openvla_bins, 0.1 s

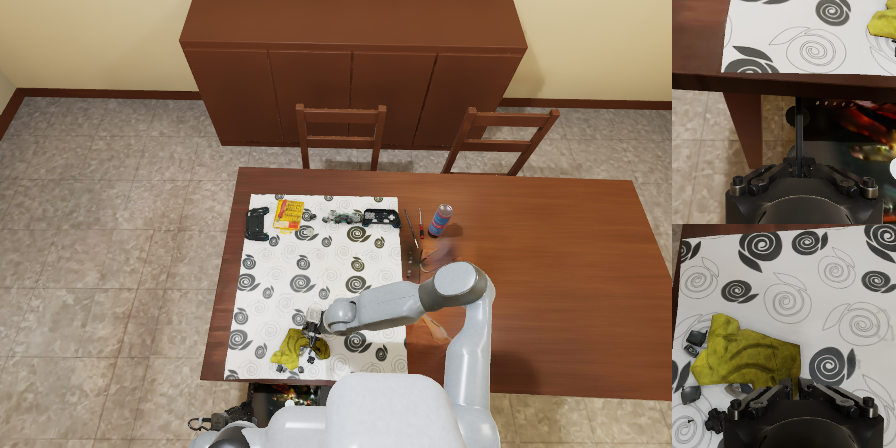R -114 367 1303, -44 37 81, 10 -88 46, 9. L -292 600 1285, 14 -4 99, 99 -2 -14, 6. Camera 1347, 0 -47 -89

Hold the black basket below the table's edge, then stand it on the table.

128 132 126 128 128 128 0 128 128 128 128 128 128 0
